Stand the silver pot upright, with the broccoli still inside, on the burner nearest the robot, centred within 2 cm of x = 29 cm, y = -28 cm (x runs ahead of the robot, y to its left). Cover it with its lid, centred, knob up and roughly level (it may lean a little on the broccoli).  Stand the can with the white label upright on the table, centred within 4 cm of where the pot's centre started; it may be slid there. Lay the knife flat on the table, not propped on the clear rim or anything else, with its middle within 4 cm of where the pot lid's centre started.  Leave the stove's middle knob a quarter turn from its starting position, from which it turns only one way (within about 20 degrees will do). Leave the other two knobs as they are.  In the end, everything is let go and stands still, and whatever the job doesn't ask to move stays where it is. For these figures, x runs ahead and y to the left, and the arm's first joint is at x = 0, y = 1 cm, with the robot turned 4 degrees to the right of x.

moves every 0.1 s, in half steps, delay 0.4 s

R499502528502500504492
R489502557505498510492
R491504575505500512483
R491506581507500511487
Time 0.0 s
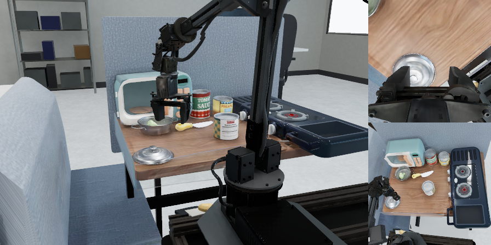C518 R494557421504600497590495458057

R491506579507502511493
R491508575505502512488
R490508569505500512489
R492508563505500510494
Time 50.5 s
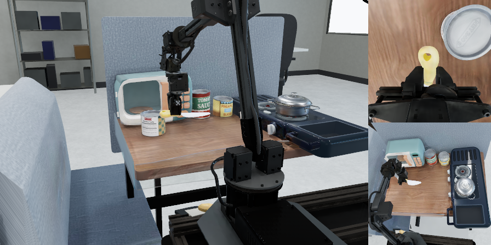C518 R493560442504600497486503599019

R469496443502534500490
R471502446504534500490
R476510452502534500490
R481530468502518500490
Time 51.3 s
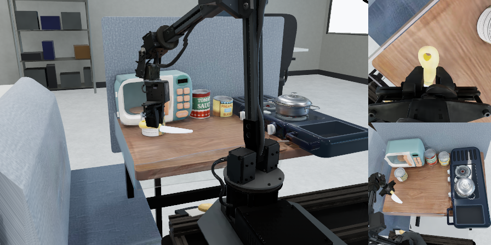C518 R482562422504600499537500593019

R500524498
R500522498
R500520498
R500516500
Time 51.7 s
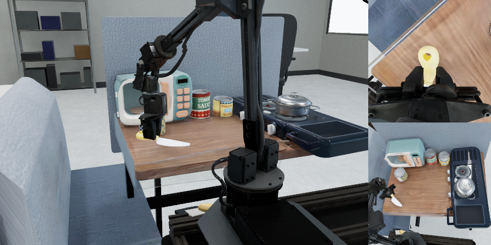C518 R481568421503600500536499593019

R500516498
R500516498
R500514500
R498508500500500500518
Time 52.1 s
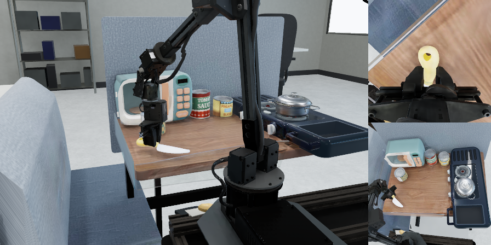C518 R482572421503600500536499593019

R498504500500500500518
R500502500500500500515
hold
hold
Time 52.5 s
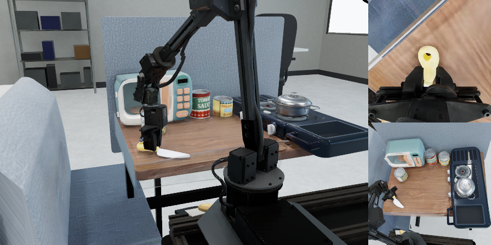C518 R482574421503600500536499593021

hold
hold
hold
hold
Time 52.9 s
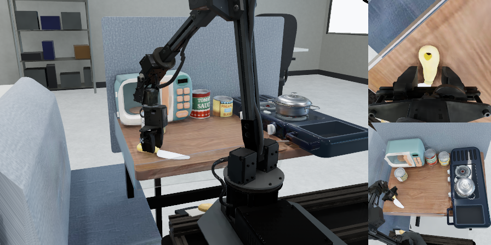C518 R482574421503600500536499593036

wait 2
R498476502
R498452502
R500430504502502502500
R503414506
R502422504
R502434502
R502462502
R502484500
R504494500
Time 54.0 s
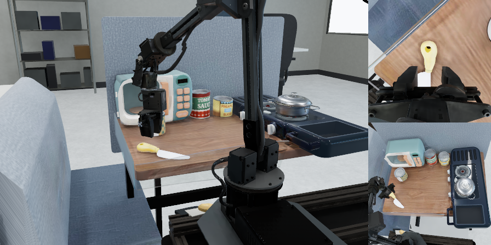C518 R481561421503600500537499593036

R504496498
R502494498
R502494498
R502496500
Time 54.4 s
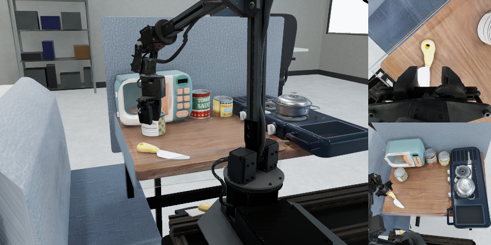C518 R481557421502600501537499593036

hold
hold
hold
hold
hold
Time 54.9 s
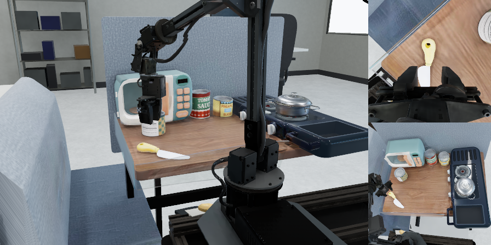C518 R481557421502600500537499593036

hold
hold
hold
hold
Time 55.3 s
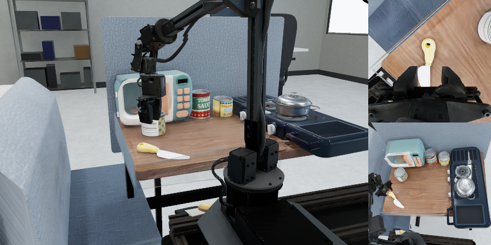C518 R481557421502600500537499593036

hold
hold
hold
hold
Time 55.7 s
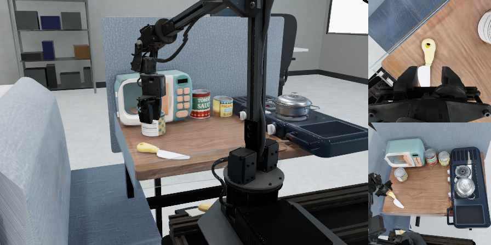C518 R481557421502600500537499593036

done
